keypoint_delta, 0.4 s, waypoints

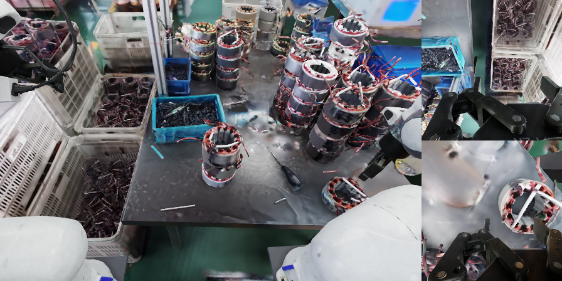R 510 584 383, -5 100 0, -74 -4 -67, 68. L -384 337 431, 0 89 45, -100 4 -7, 88. Camera 719, 2 76 65, 100 -3 0

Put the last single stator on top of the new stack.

R488597501514497504508503497
